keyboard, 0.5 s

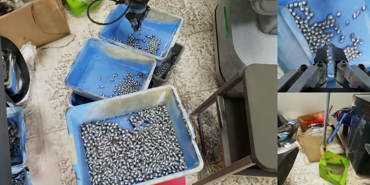R 19 598 1147, -94 28 -22, -22 2 97, 101. L 3 855 703, -6 100 6, 75 1 67, 7. Camera 1121, 2 89 46, 100 -2 0

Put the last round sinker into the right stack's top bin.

L> f50 w19 x7
